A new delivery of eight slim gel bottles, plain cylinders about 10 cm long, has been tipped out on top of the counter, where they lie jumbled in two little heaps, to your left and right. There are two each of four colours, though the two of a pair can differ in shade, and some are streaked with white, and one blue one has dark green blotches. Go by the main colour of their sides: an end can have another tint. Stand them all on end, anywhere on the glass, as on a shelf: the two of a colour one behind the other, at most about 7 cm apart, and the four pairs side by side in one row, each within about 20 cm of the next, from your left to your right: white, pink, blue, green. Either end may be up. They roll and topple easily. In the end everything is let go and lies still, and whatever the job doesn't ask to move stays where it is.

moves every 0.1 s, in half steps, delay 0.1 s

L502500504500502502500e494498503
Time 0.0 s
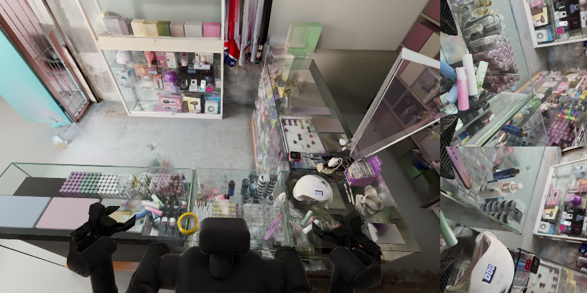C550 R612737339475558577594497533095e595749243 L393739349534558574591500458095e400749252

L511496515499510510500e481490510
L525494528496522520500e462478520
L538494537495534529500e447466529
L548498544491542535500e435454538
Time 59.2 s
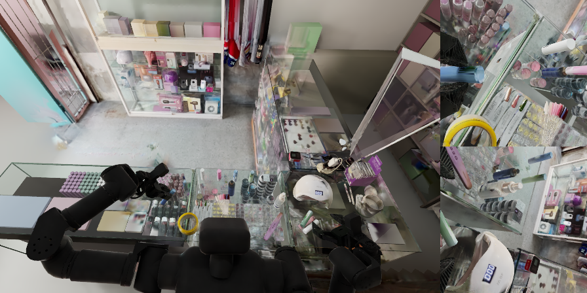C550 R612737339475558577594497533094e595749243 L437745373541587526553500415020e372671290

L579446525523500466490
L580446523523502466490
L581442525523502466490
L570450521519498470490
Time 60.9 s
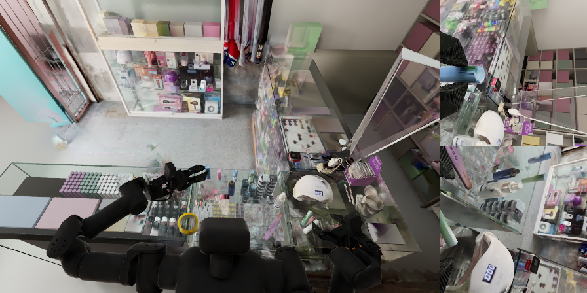C550 R612737339475558577594497533094e595749243 L485713388582521553554500416020e370699295

L517564553499492492490e522578538
L538598563497494492490e539606555
L572626556495496494490e558620565
L604642536494498497490e577620567
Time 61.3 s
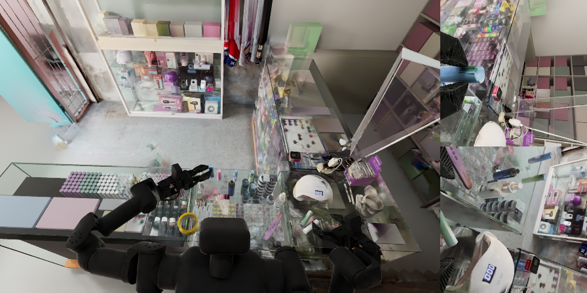C550 R612737339475558577594497533094e595749243 L490728399580518557558499418020e376714303

L631640510494506501490e590608562
L638618489498510504490e591588554
L621590479500508504490e578564541
L581554480500506502490e550536523
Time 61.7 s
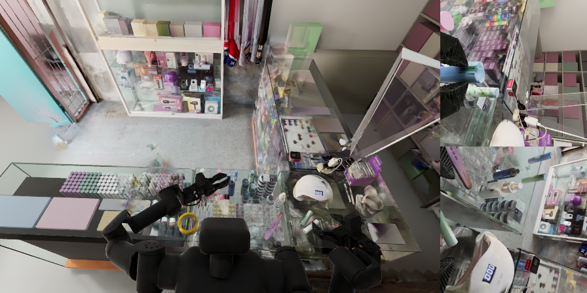C550 R612737339475558577594497533094e595749243 L515754401582520554556499417020e392734314

L533520491e521514510
L506500501
hold
hold
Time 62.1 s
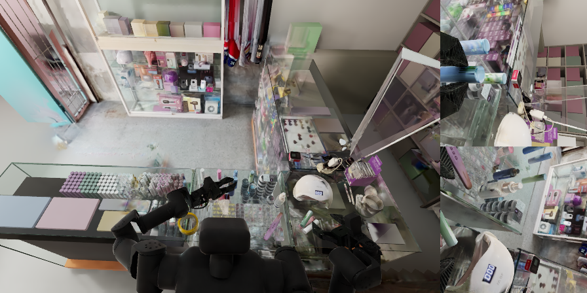C550 R612737339475558577594497533094e595749243 L522759399583520552554499416020e397738316

hold
L500504502
L500510502
L502514498
L502514496
L502510498
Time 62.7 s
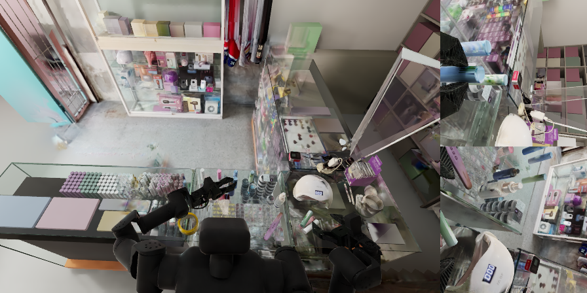C550 R612737339475558577594497533094e595749243 L522760400582520553554500416020e398739316

L502508498
L502504498500500502521
L502504498500500502521
L502500498500502500518
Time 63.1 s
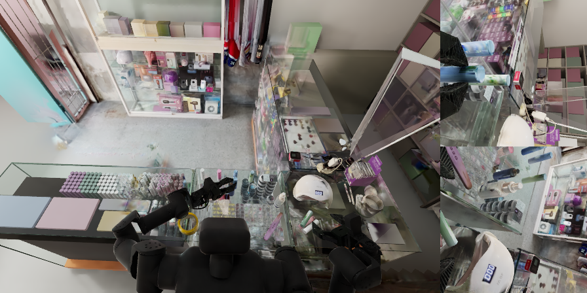C550 R612737339475558577594497533094e595749243 L522761400582520553554500416027e398739316

L502502496500502500508
hold
hold
hold
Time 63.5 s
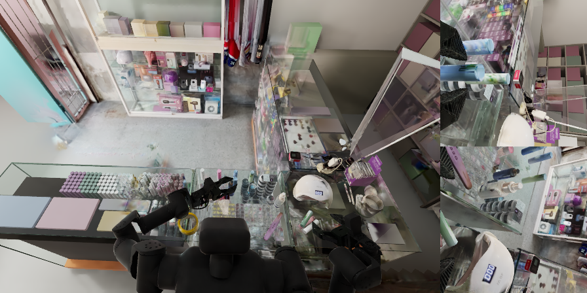C550 R612737339475558577594497533094e595749243 L522761399583520553554500416039e397738316

hold
L479460488
L459418474
L431406472502498502500
L415424468
L407436469500496504500
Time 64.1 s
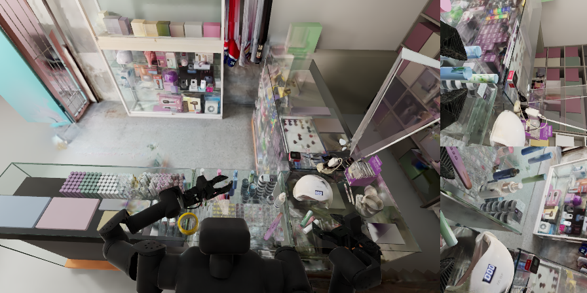C550 R612737339475558577594497533094e595749243 L512748394582521553554499416039e387729312

L406436467498496504500
L408434466498498504500
L406438467500498504500
L406438467501496506500
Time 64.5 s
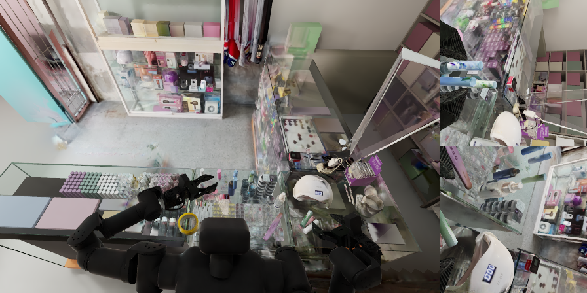C550 R612737339475558577594497533094e595749243 L492735387581524554556499417039e374708299

L406442467499496506500
L408440466499496506500
L404444467499496506500
L404444467499496506500
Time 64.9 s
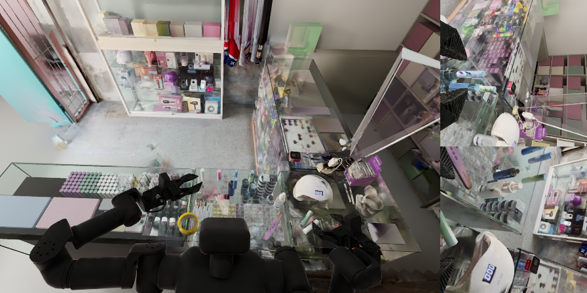C550 R612737339475558577594497533094e595749243 L473722380579527555557499418039e370679281

L403444469499494506500
L405440469500496504500
L405438469500496504500
L401436473498494504500
